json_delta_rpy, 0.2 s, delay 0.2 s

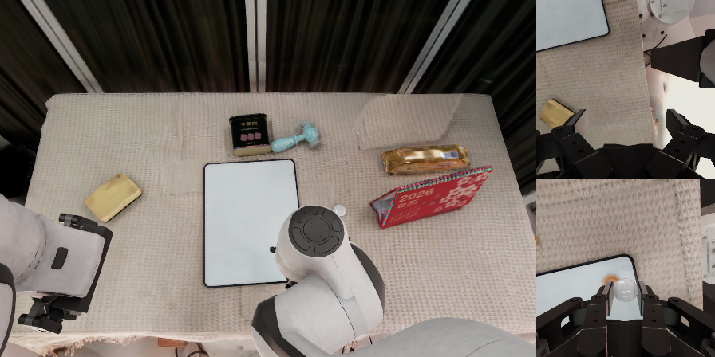R 397 -5 69, 2 0 -100, -100 0 -2, 27. L 298 307 283, -1 -1 -100, -100 0 1, 85. Camera 260 47 847, 39 4 -92, 15 -99 3

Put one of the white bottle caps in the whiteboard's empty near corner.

{"right": {"position": {"x": -4.0, "y": 42.6, "z": -4.6}, "grip": 0.00}, "left": {"position": {"x": 0.1, "y": -0.3, "z": 0.0}}}
